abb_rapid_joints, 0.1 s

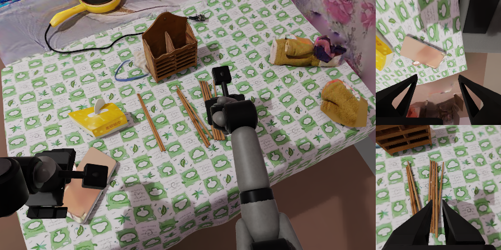R joints -8 7 -7 -97 4 65 -7, 577 -170 55, 59 11 -80, 18 -98 0, 20. L joints -54 73 -74 -141 -7 59 -58, 311 186 164, 1 2 -100, -100 -1 -1, 89. Camera 116 -73 809, 47 -1 -88, -2 -100 0
T_ROB_R: MoveAbsJ [-8.1,6.6,-6.6,-97.4,3.6,65.2,-6.8], vmax, fine, tool0;
T_ROB_R: g_MoveTo 20.5;
T_ROB_L: MoveAbsJ [-54.2,73.3,-74.0,-140.6,-7.1,58.6,-58.1], vmax, fine, tool0;
T_ROB_L: g_MoveTo 88.8;

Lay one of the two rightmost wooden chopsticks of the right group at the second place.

T_ROB_R: MoveAbsJ [-7.5,6.1,-6.8,-93.5,2.6,61.8,-6.8], vmax, fine, tool0;
T_ROB_R: g_MoveTo 22.2;
